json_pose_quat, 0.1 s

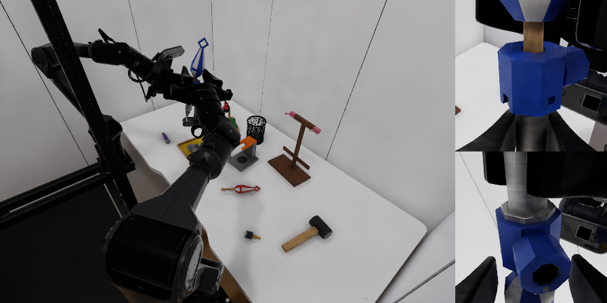R 200 -15 444, 31 92 22, -93 25 28, 47. L 187 -3 380, 37 -87 -33, -89 -43 15, 18. Camera -83 -512 696, 46 59 -67, 79 -61 0
{"right": {"position": [0.200, -0.015, 0.444], "rotation": [0.564, -0.287, 0.553, 0.542], "gripper": 0.047}, "left": {"position": [0.187, -0.003, 0.380], "rotation": [0.356, 0.712, -0.395, 0.458], "gripper": 0.018}}

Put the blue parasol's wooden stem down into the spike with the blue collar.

{"right": {"position": [0.200, -0.023, 0.449], "rotation": [0.574, -0.281, 0.546, 0.542]}, "left": {"position": [0.185, -0.003, 0.376], "rotation": [0.355, 0.715, -0.401, 0.449], "gripper": 0.000}}
